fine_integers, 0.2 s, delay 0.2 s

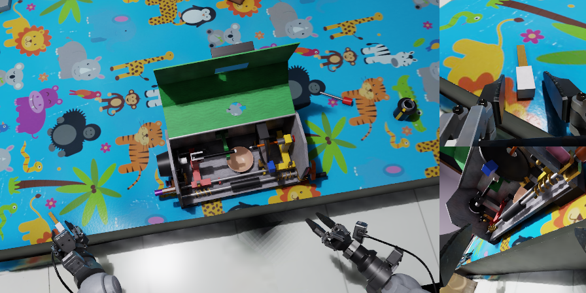R 349 -211 309, 79 61 -10, 28 -50 -82, 100. L 450 485 235, 71 44 -55, 52 -85 0, 39. Camera 105 84 1605, 35 -6 -93, -17 -99 0
34884,-21089,30855,-17800,2803,-11202,9977,45020,48491,23485,-24639,-6925,-13274,3921

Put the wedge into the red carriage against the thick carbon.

34867,-21065,30844,-17777,2820,-11197,10001,45118,48560,23481,-24662,-6882,-13284,0
